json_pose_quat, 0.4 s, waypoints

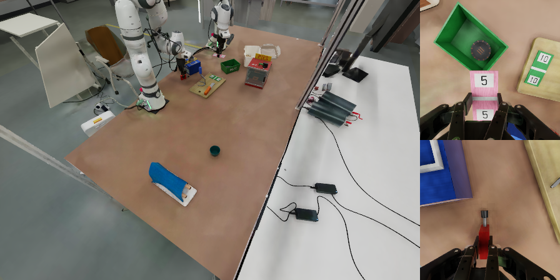R -6 -146 41, 0 -2 -100, 89 -46 1, 19. L 196 150 145, -10 -1 -99, 15 -99 0, 49. Camera 882 -1151 891, -31 49 -81, 86 51 -2
{"right": {"position": [-0.006, -0.146, 0.041], "rotation": [0.010, 0.855, 0.519, -0.004], "gripper": 0.019}, "left": {"position": [0.196, 0.150, 0.145], "rotation": [0.002, 0.996, 0.077, -0.052], "gripper": 0.049}}

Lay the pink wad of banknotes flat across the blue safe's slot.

{"right": {"gripper": 0.036}, "left": {"gripper": 0.040}}
